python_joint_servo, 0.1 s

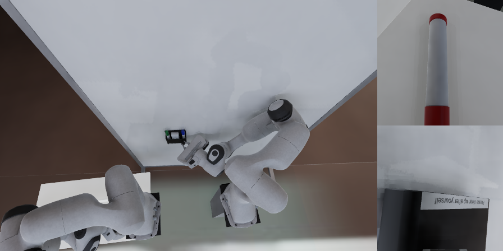R joints -50 78 38 -147 126 114 -15, 333 7 165, 74 66 -9, -67 73 -13, 0. L joints 107 66 7 -128 146 195 74, -33 407 21, 19 -39 -90, -89 -46 1, 45. Camera -128 4 1289, 46 -3 -89, -11 -99 -2
right.servo_j([-0.881, 1.369, 0.662, -2.572, 2.203, 1.994, -0.269])
right.gripper.move(0.000)
left.servo_j([1.870, 1.144, 0.120, -2.237, 2.551, 3.402, 1.287])
left.gripper.move(0.045)

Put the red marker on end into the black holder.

right.servo_j([-0.888, 1.361, 0.670, -2.568, 2.197, 1.998, -0.254])
left.servo_j([1.896, 1.149, 0.102, -2.237, 2.555, 3.378, 1.299])
left.gripper.move(0.046)
